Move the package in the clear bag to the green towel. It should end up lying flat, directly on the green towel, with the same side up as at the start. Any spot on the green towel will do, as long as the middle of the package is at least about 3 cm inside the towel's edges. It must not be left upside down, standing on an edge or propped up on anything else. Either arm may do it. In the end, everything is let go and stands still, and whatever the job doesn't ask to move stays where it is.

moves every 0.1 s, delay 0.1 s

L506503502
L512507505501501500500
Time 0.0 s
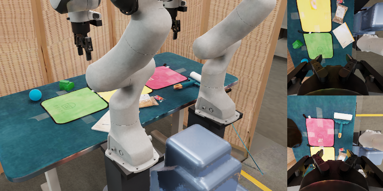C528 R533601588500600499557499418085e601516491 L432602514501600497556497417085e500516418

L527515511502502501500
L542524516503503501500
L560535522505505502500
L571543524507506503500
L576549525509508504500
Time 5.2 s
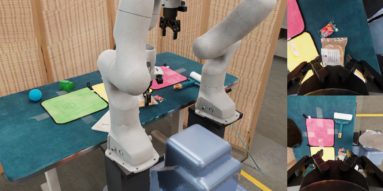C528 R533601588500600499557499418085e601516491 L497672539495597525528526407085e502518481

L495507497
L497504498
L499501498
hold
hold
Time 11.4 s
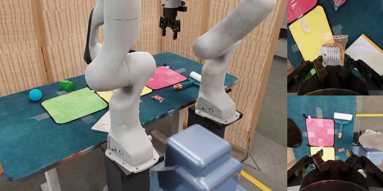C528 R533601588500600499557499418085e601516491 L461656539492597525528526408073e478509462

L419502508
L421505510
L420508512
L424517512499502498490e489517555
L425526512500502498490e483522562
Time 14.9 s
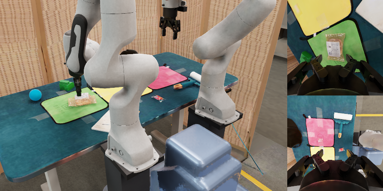C528 R533601588500600499557499418085e601516491 L413655540491597523525524406085e467512473

L516480486502497497500
L512489488501498498500
L509494490
L507497491
L506497492
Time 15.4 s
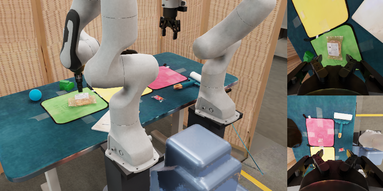C528 R533601588500600499557499418085e601516491 L415649538492597524525525407085e468509462

L506497492
L505496493
L503496495
L502497498
hold
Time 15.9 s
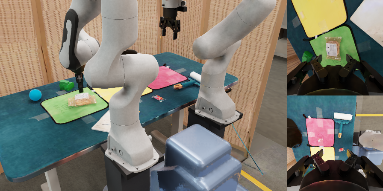C528 R533601588500600499557499418085e601516491 L417649536493597524527525407085e468509459

hold
hold
L499502501
L499502501
L499502501
L499502501
L499502501
L499502501
L499502501
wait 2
L499500502
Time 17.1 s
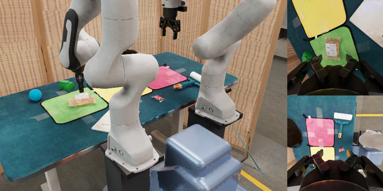C528 R533601588500600499557499418085e601516491 L417649536493597524527525407085e468509458

L499499502
L499499502
L499499502
hold
hold
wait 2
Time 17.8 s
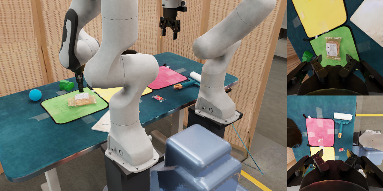C528 R533601588500600499557499418085e601516491 L417648536493597524527525407085e468509459

hold
hold
hold
hold
hold
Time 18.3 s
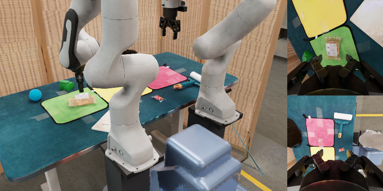C528 R533601588500600499557499418085e601516491 L417648536493597524527525407085e468509459

hold
hold
hold
hold
hold
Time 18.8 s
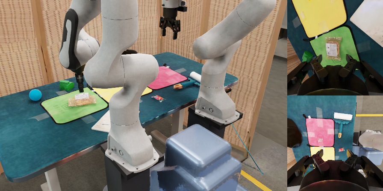C528 R533601588500600499557499418085e601516491 L417648536493597524527525407085e468509459

done
